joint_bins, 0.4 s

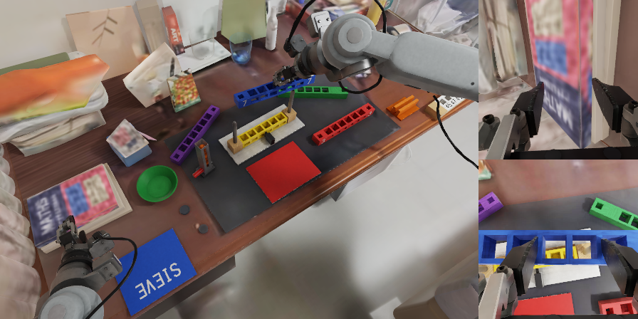R joints -136 -69 115 66 152 -37 66, 738 -74 199, 54 -1 -84, -3 -100 -1, 62. L joints 37 -16 -6 -85 14 5 33, 643 565 79, 84 10 -54, -54 -4 -84, 46. Camera 231 308 814, 47 -22 -86, -44 -90 -1

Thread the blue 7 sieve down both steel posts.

125 130 128 134 114 122 111 53 128 128 128 128 128 128 128 116
